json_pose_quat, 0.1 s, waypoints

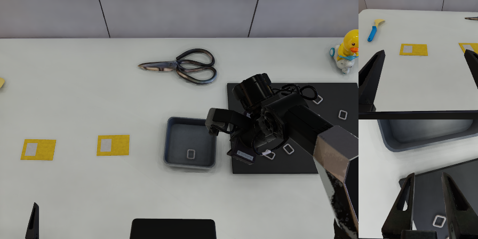R 292 -125 64, 8 33 -94, 96 -27 -1, 32. L 123 334 116, 100 1 -3, 1 -100 4, 96. Camera -14 -11 855, 42 1 -91, 2 -100 0
{"right": {"position": [0.292, -0.125, 0.064], "rotation": [0.109, -0.787, -0.592, -0.133], "gripper": 0.032}, "left": {"position": [0.123, 0.334, 0.116], "rotation": [0.010, 0.716, 0.019, 0.697], "gripper": 0.096}}

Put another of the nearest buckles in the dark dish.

{"right": {"position": [0.291, -0.222, 0.051], "rotation": [0.091, -0.853, -0.494, -0.144], "gripper": 0.031}}
